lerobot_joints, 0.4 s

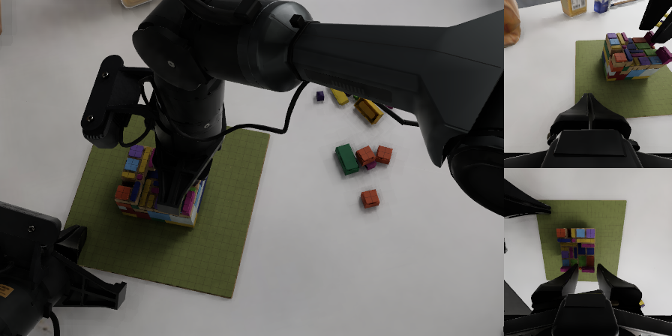R joints 58 120 -86 4 57 -23, 299 -4 65, 1 8 -100, 88 -47 -3, 32. L joints -32 103 -15 1 -43 2, 271 133 13, 62 -40 -68, -54 -84 0, 0. Camera 8 -3 688, 39 -9 -92, -27 -96 -2
{"right_j1.pos": 57.9, "right_j2.pos": 120.2, "right_j3.pos": -85.7, "right_j4.pos": 4.3, "right_j5.pos": 57.3, "right_j6.pos": -23.3, "right_grip.pos": 32, "left_j1.pos": -32.0, "left_j2.pos": 103.2, "left_j3.pos": -15.0, "left_j4.pos": 1.0, "left_j5.pos": -42.9, "left_j6.pos": 1.5, "left_grip.pos": 0}

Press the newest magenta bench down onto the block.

{"right_j1.pos": 57.8, "right_j2.pos": 119.7, "right_j3.pos": -86.3, "right_j4.pos": 3.9, "right_j5.pos": 58.4, "right_j6.pos": -22.7, "right_grip.pos": 32, "left_j1.pos": -32.2, "left_j2.pos": 103.2, "left_j3.pos": -15.1, "left_j4.pos": 0.8, "left_j5.pos": -40.9, "left_j6.pos": 1.4, "left_grip.pos": 0}
